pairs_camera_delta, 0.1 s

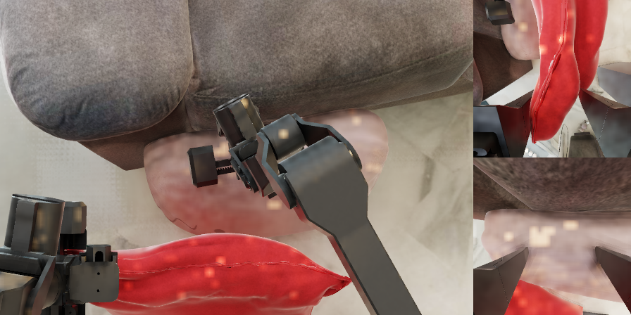R 3 -3 1169, -20 -8 98, 97 -17 18, 85. L -214 151 923, 12 3 99, -1 100 -3, 50. Camera 991, 0 -23 -97

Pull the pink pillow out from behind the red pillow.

R: position x=+18 y=+5 z=+4 rotation rx=-1.4 ry=+1.0 rz=+0.1 grip=+1 | L: position x=+0 y=+0 z=+0 rotation rx=-0.1 ry=+0.0 rz=+0.1 grip=-5
